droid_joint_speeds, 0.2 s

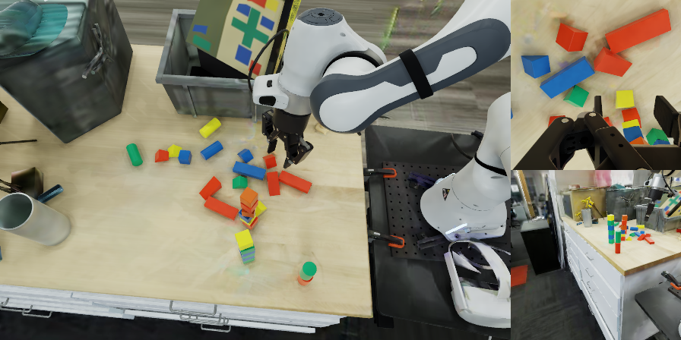R joints 5 -8 -13 -142 17 138 -66, 482 -28 134, 12 20 -97, -69 72 7, 54. Camera 508 364 824, 4 -45 -89, -100 -8 0

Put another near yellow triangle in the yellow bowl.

[0.16, 0.21, 0.07, 0.02, 0.36, 0.26, -0.39, 0.38]
